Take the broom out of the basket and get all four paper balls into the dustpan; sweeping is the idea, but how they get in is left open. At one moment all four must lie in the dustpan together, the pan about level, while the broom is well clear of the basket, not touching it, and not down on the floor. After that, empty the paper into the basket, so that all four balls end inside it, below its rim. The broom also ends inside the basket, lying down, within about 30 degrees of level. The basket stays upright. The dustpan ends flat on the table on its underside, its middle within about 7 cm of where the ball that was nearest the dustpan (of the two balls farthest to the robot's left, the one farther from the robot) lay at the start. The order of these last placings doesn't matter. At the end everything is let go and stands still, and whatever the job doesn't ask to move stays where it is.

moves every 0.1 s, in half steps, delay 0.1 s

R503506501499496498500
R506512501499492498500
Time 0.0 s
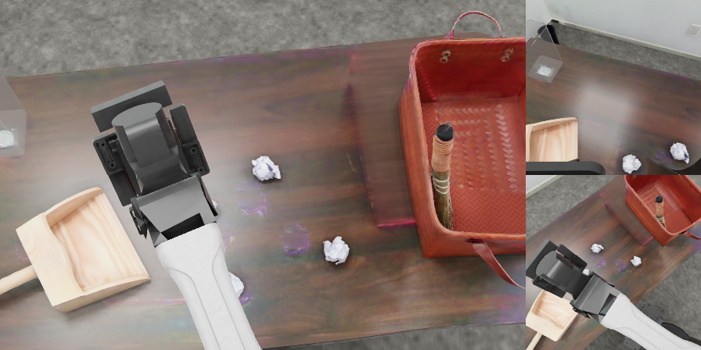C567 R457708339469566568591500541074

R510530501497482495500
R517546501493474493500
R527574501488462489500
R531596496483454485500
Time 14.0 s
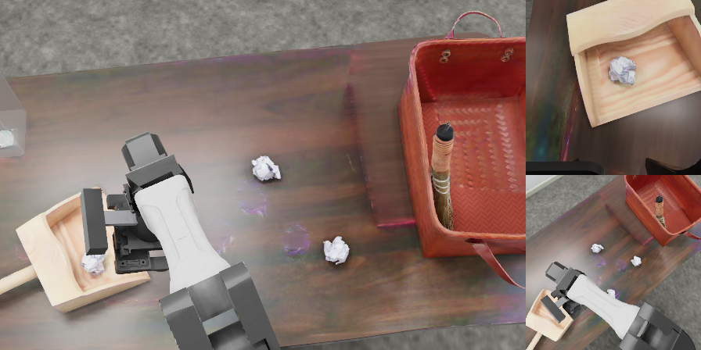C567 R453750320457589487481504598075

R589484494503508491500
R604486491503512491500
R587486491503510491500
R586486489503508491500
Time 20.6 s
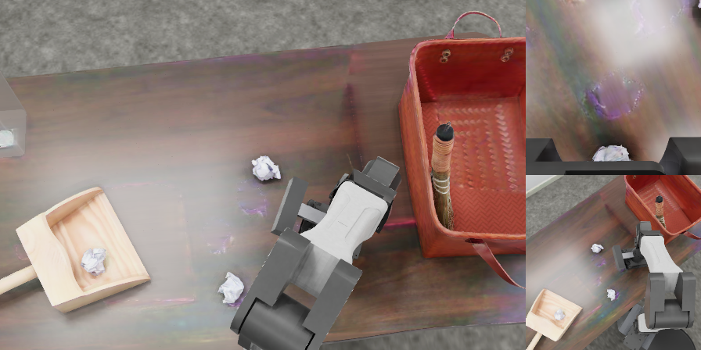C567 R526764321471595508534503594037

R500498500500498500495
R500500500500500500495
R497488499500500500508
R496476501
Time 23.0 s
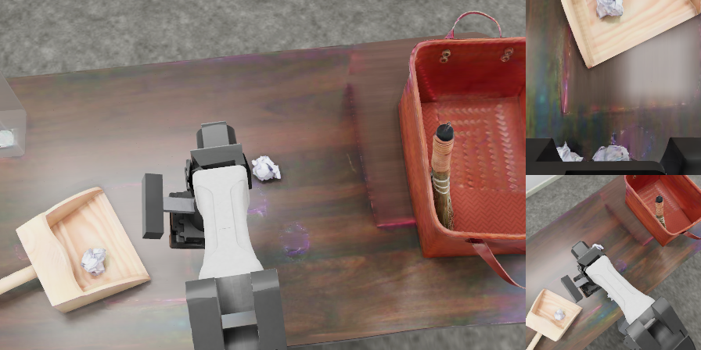C567 R473750323462592490490507599037

R422486527505492511500
R409486529505488511500
R423488524505490511500
R424488523505490511500
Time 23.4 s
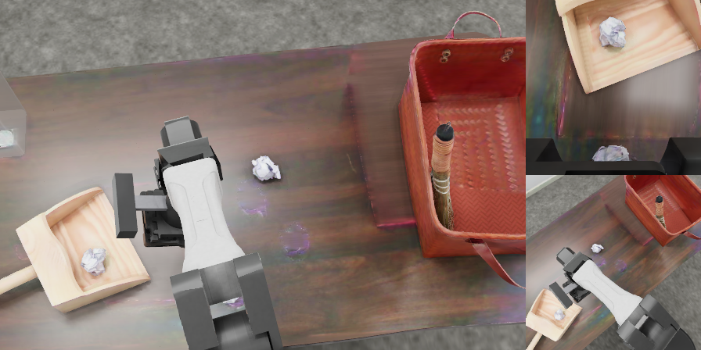C567 R462750325461591486482507598037

R419488522505490511500
R404486525505486511500
R418486520505490511500
R421486521503490512500
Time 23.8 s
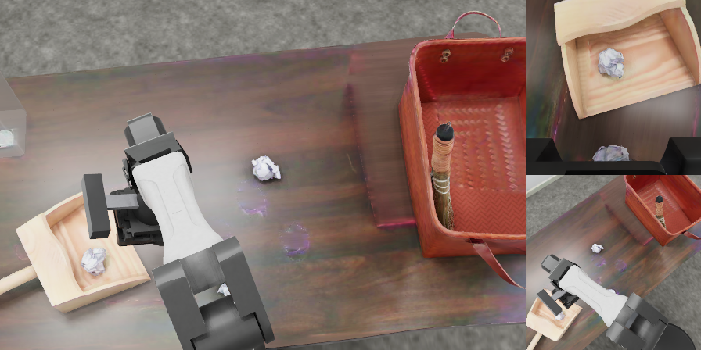C567 R449750326460590483472506596037

R419486519502490511500
R404488522502486511500
R421488514502488511500
R421490511500488512500
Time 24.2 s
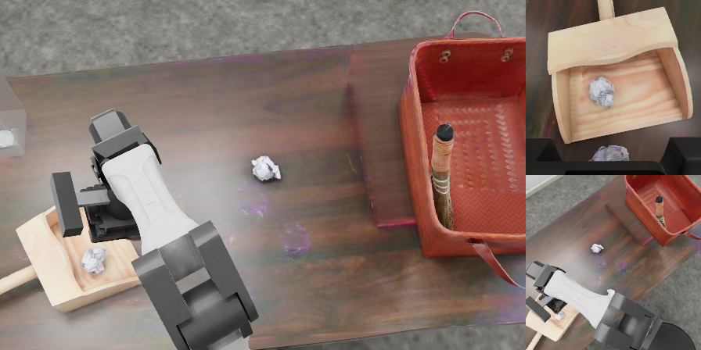C567 R437750328459589480464504593037

R419492512499488510500
R411494518499486510500
R412506508499486510500
R423516500498488508500
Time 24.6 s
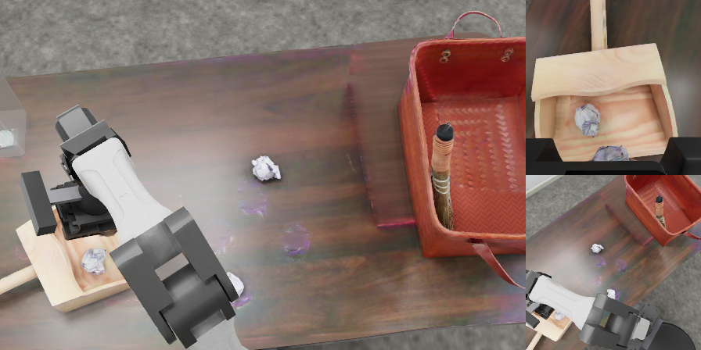C567 R426751330458588477457503590037

R438520500498492508500
R454510506500496507500
R462510511501498509500
R467508512504500509500
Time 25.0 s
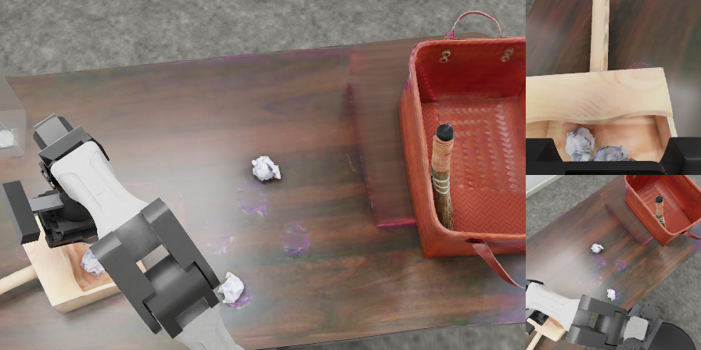C567 R421755329459587473453505588037

R468514509503500508500
R470516505503500508500
R475518502
R481516500
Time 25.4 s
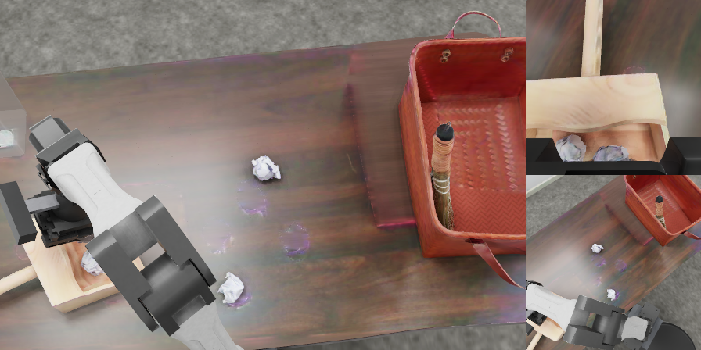C567 R418757330457587475452502588037

R485520495
R487524492
R487526492
R489520490
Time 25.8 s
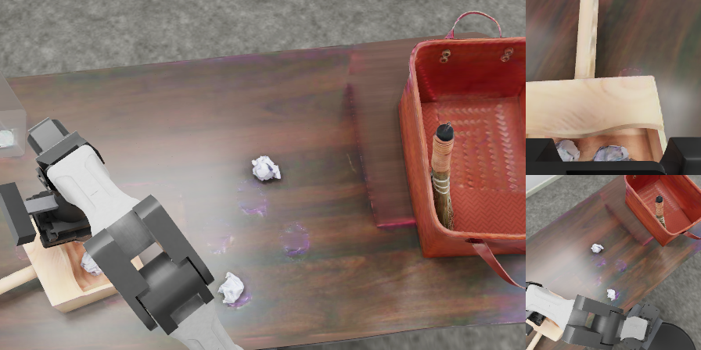C567 R417759330456587475452501588037

R491512494
R491508494
R491506494
R491506494
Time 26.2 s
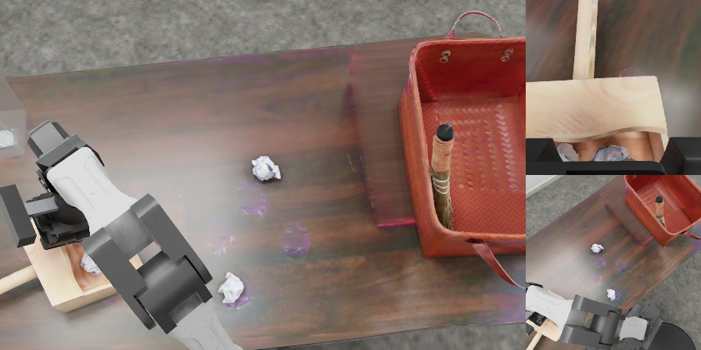C567 R416760330456587475452501588037

R493506493
R494506494
R497506495
R498504497
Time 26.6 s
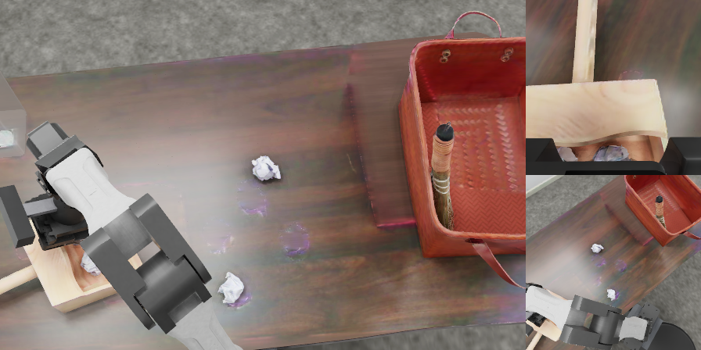C567 R415761330456586475453501588037

hold
hold
hold
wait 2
R502500499500500500515
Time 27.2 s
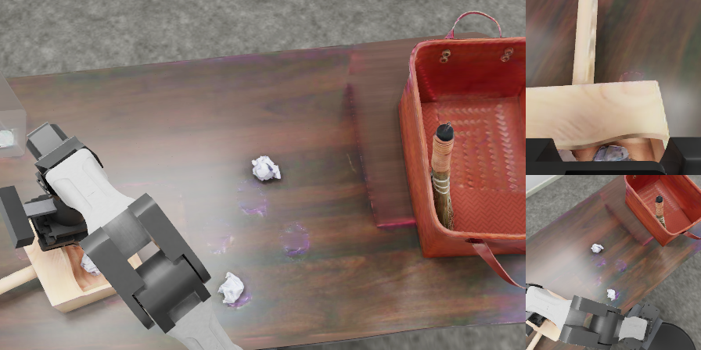C567 R415761329455586474453502588037

R501500502500500500515
R501500502500500500509
hold
hold
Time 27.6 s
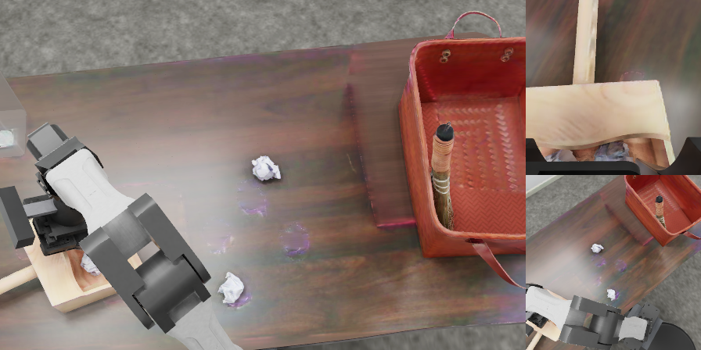C567 R415761329456586474453502588051

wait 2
R504488502
R508476504
R518454510
R530432514502500499500
R551420524502504499500
R574418533504508499500
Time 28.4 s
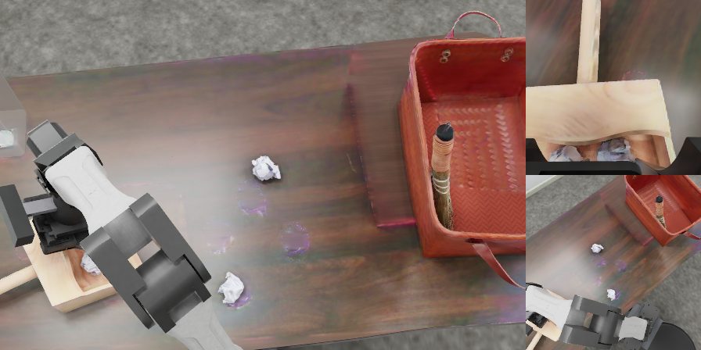C567 R417758330457586473454505588051

R575422530506506498500
R579432529508506497523
R581444528509506496523
R590454532509508496513
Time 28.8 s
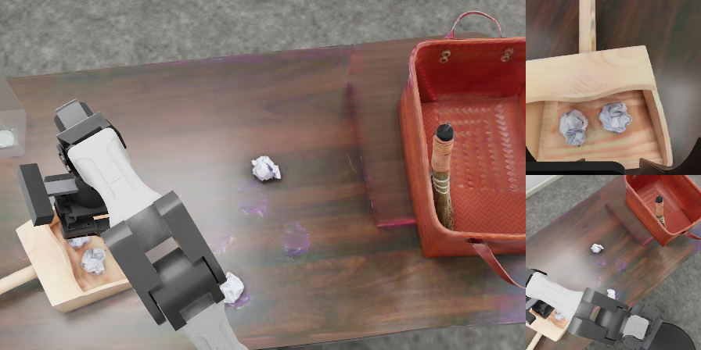C567 R428753334456586474459506591076

R602460536510510493500
R607466532509510492500
R610474526510508489500
R583476513508502490500
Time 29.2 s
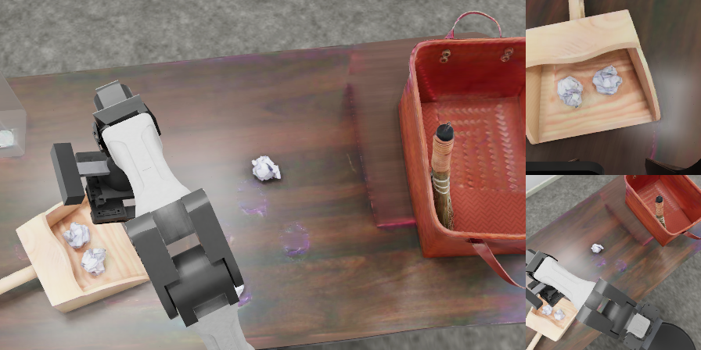C567 R439751341454587479466504594074

R584476512507502488500
R586474515508504490500
R602474521507508488500
R588474517508506490500
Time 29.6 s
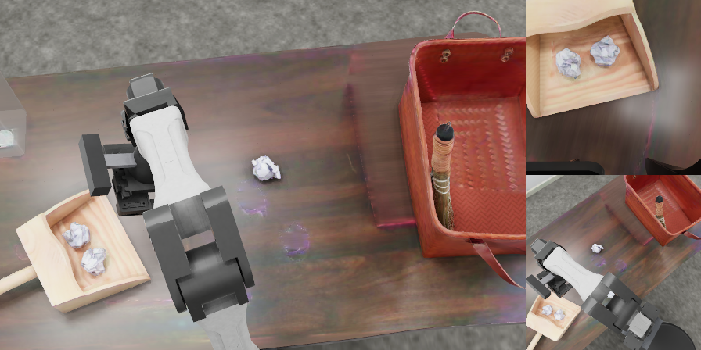C567 R452752344456588482472505596074

R585474516507504488500
R584474519508504487500
R597474525508506487500
R582474523510504489500
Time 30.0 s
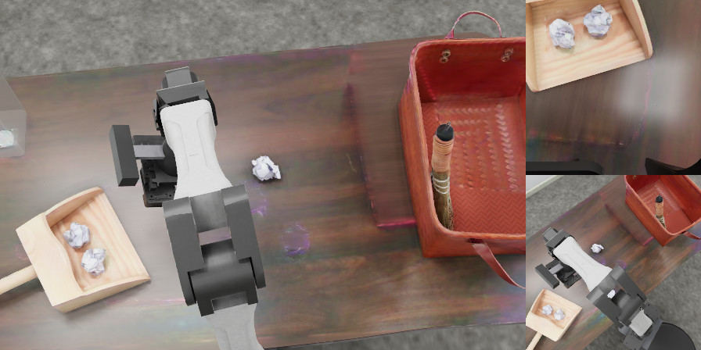C567 R461752347457589485476505597074

R584474526508504487500
R584476526507504488500
R597478532506508487500
R582486523502506489500
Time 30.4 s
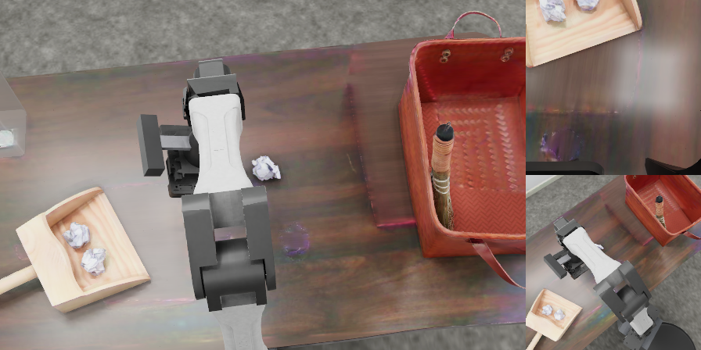C567 R474750352458590490482502598074

R582492520501504487500
R581492518500504488500
R589490523501506487500
R581488518501506487500
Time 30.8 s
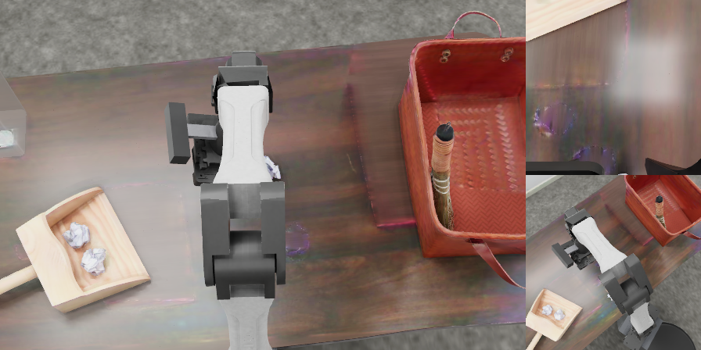C567 R484750356460591493488502599074

R573488512500504488500
R559488509500500488500
R555490507498500489500
R554490505499500491500
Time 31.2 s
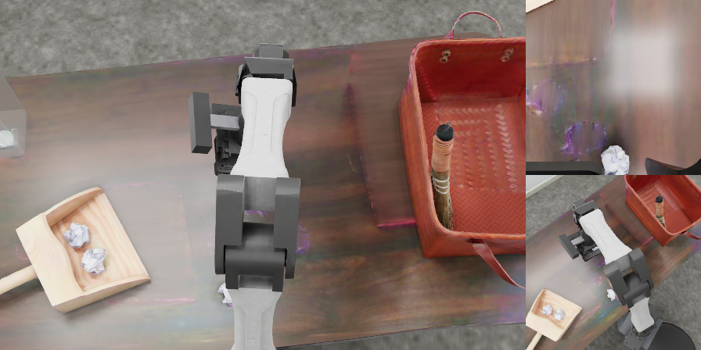C567 R491750359461592496491501600074

R550490503499500491500
R546488501499500491500
R540488500499500491500
R539488501499500491500
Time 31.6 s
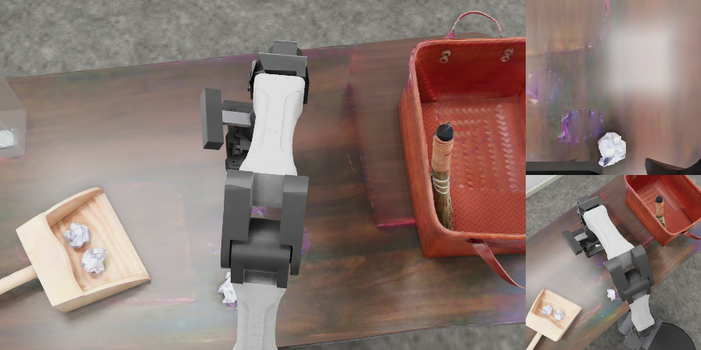C567 R496750361462593497493501600074

R539490501499500491500
R539490501499500491500
R535490499499500491500
R529488497497500492500
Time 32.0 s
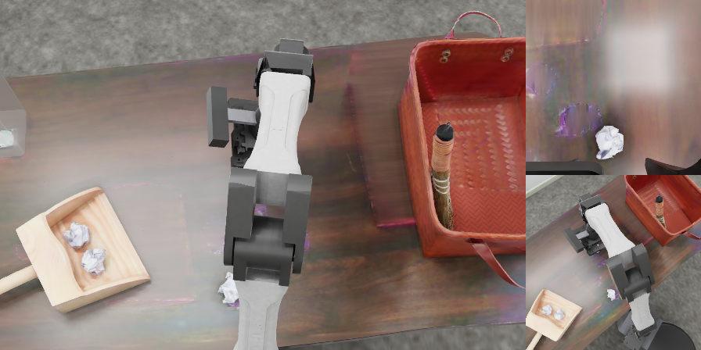C567 R498751361463593497494501600074

R526488495497498492500
R524488496498498494500
R523488495498498494500
R523488495498498494500
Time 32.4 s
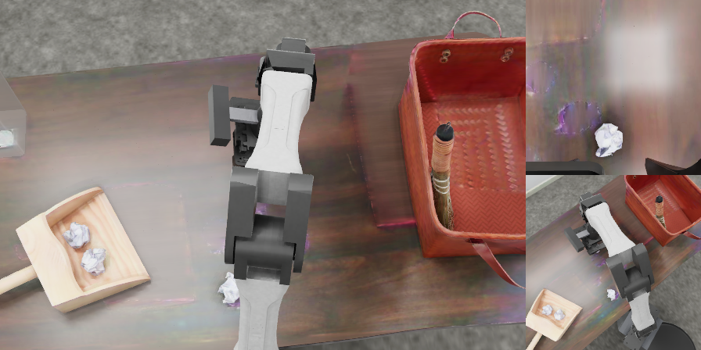C567 R498750362463593497494501600074

R520490494498498494500
R514494496
R505498497
hold
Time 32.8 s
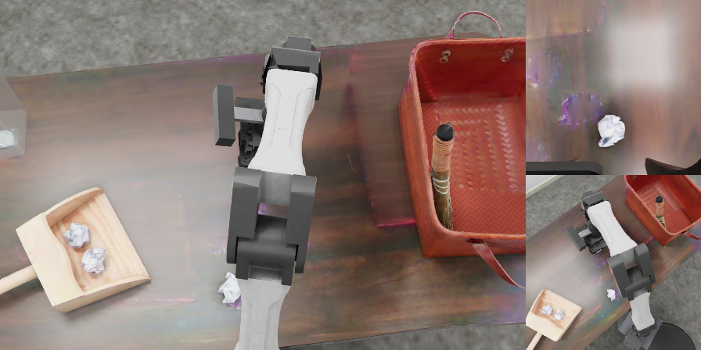C567 R501749361466594496493502600074

hold
hold
hold
R488530500501500502495
R480558499500500500495
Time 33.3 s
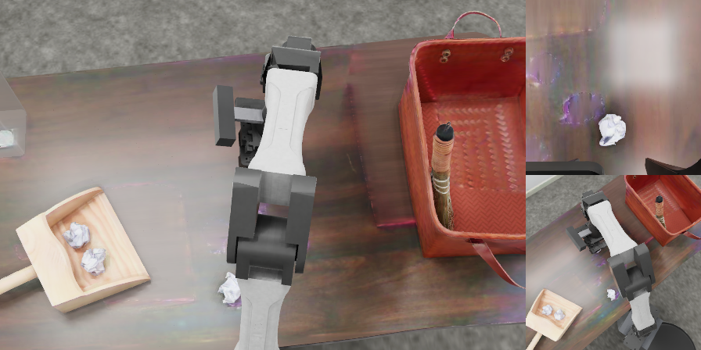C567 R501749361466594496493502600073

R477568494500502500495
R475570498
R473566510506502498500
R474552515507502500500
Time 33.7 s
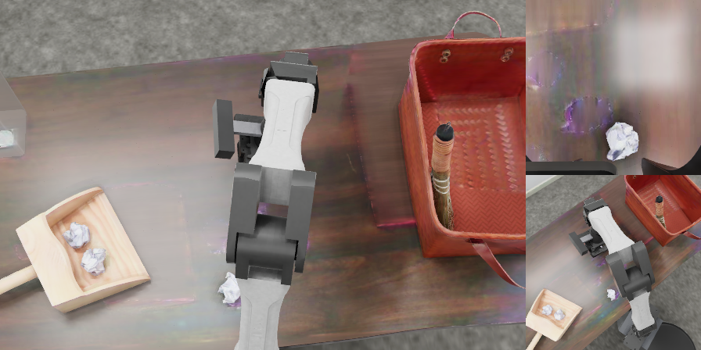C567 R500758358465594493493505600066

R477544515506502498500
R483532511504504499500
R484524508
R486518504503504501495
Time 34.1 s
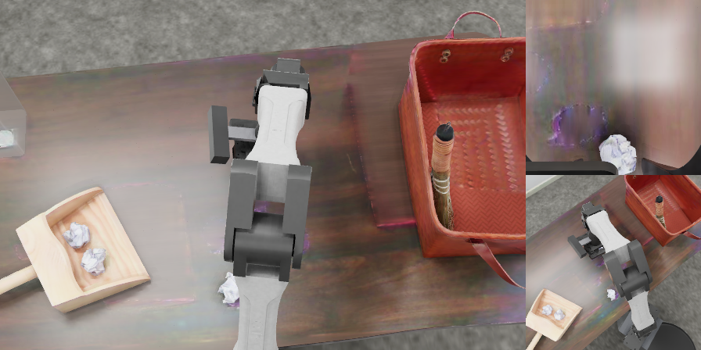C567 R498762359466594494493504600066

R487516502503502501495
R487516499500502500495
R486516497500502500495
R487510499500502500495
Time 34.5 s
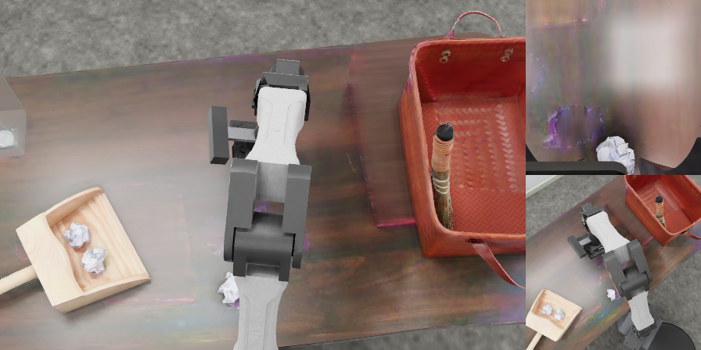C567 R498763359466594495493503600057

R493506500500502500495
R498500504503502501495
R501500502503500501495
R500500500500500500495
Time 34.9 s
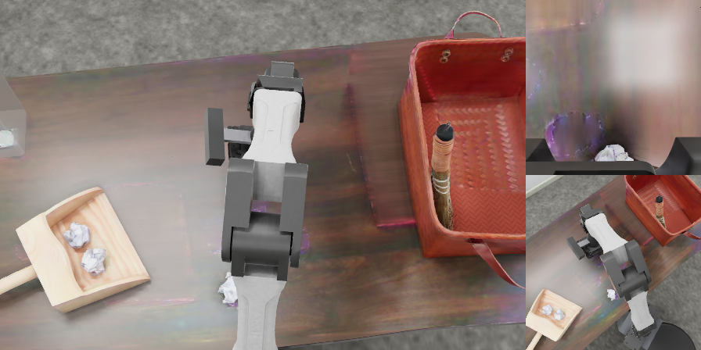C567 R496764359466594495494503600044

R500498500500500500495
R502498499500500500495
R501498497500500500495
R501498497500500500495
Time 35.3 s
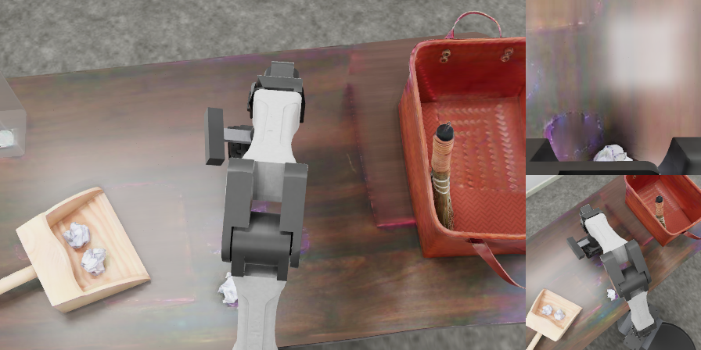C567 R497765360466594496494502600037

R499498496498500501495
R501498494498500501495
R501498494498500501495
R498488494498500501508
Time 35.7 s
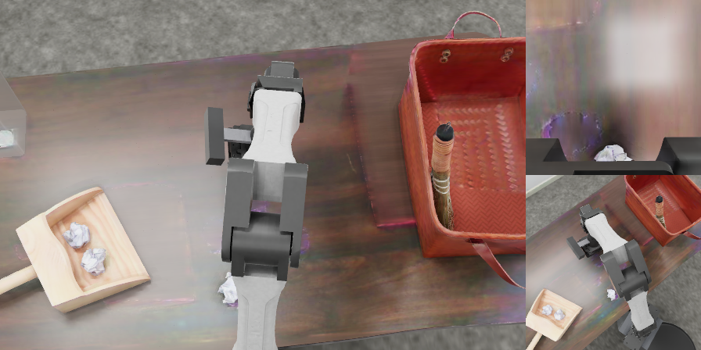C567 R497765360466594496494502600032

R495478492
R483452485
R475430480499498503500
R450410468499494503500
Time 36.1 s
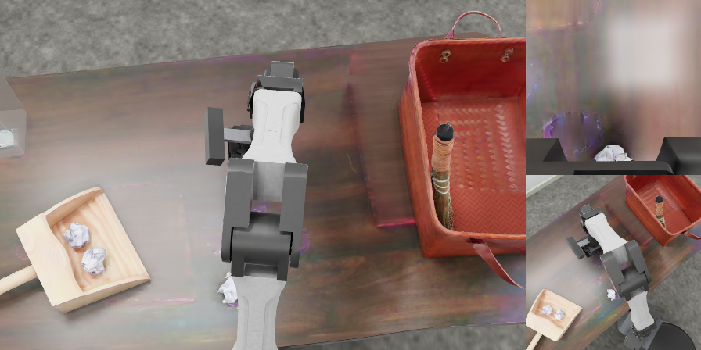C567 R496764359466594495494503600032

R429396461503490505500
R415412455504488507500
R412438446501488509500
R417462442497490509500
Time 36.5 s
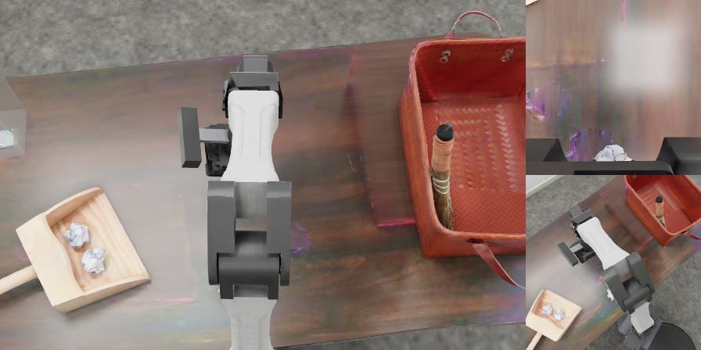C567 R486753355466594495487501599032

R418476444495490511500
R417476449498490511500
R414474453503490512500
R438472474505496511500
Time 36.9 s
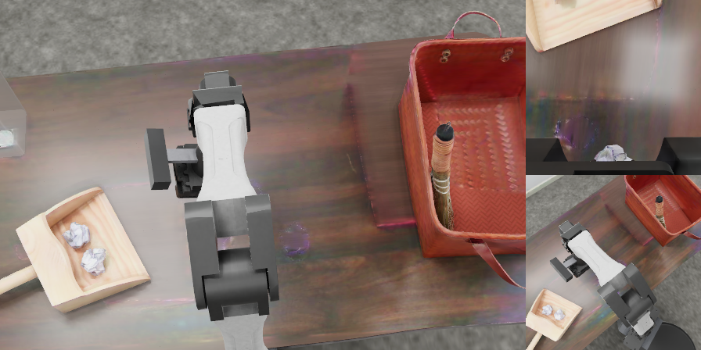C567 R472752343465593486479507597032

R436474480508496512500
R430476481508496512500
R419478472508492512500
R430476481508494512500
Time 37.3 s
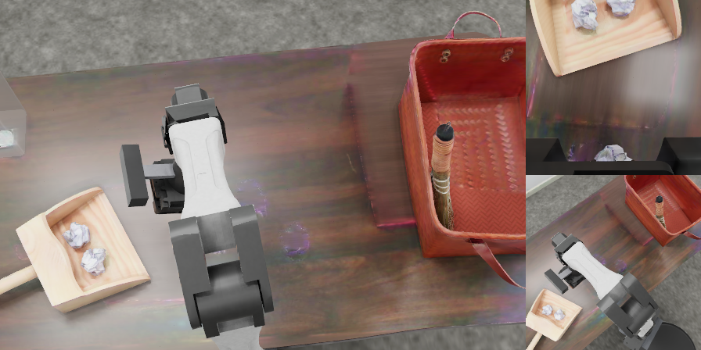C567 R465752337464592483475508597032

R430474484509494513500
R429476482510496515500
R418476473509494513500
R429476479509494513500
